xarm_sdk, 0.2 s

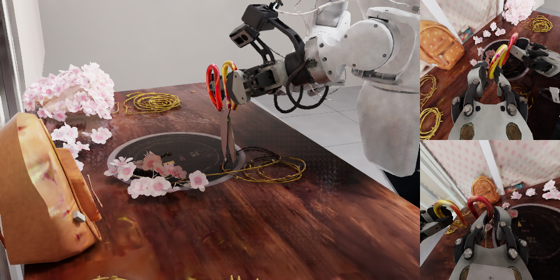R 392 -101 182, 100 8 2, 8 -91 -41, 12. L 391 8 208, 59 -70 -40, -78 -62 -8, 13. Camera 747 725 438, -36 -85 -38, -92 39 0
right.set_servo_cartesian([391.6, -100.8, 182.4, -87.2, -66.1, -88.1])
right.set_gripper_position(84)
left.set_servo_cartesian([390.8, 7.9, 208.2, -168.9, -66.1, -62.0])
left.set_gripper_position(91)

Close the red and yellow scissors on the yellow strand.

right.set_servo_cartesian([391.7, -103.5, 190.2, -86.6, -65.2, -88.5])
right.set_gripper_position(0)
left.set_servo_cartesian([390.5, -2.1, 222.3, -164.0, -62.9, -66.9])
left.set_gripper_position(0)
